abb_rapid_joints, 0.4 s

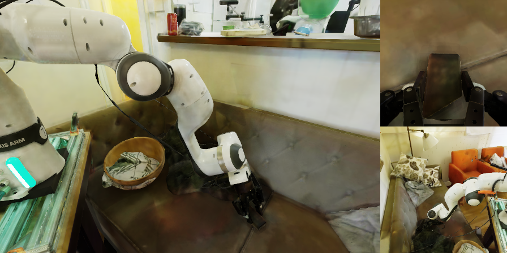R joints 0 95 -9 -58 -54 150 127, 649 -143 19, 13 -55 -83, -97 -23 0, 52. Camera 272 -497 687, 28 83 -49, 94 -34 -3
MoveAbsJ [0.3,94.9,-8.9,-58.2,-53.5,149.7,126.6], vmax, fine, tool0;
g_MoveTo 51.7;

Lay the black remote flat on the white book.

MoveAbsJ [1.2,85.2,-9.4,-70.2,-55.8,151.6,129.0], vmax, fine, tool0;
g_MoveTo 12.1;
